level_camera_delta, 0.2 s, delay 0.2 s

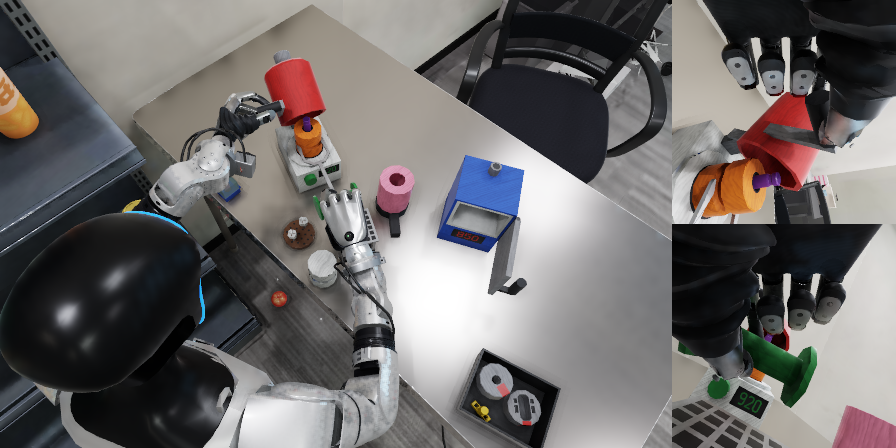R 0 690 395, -26 66 70, 27 75 -60, 20, tips 14 -89 135, 13 -122 135, 15 -88 86, 26 -92 78, 38 -100 70. L -114 570 509, 92 1 39, -39 18 90, 17, tips 7 88 129, 7 121 128, 11 95 81, 26 99 78, 41 102 69. Camera 781, 0 89 45, 100 0 0

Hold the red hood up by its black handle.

R506500490499501501480t500500500i500500500l500500500 L500500500500500500491t500500500i500500500
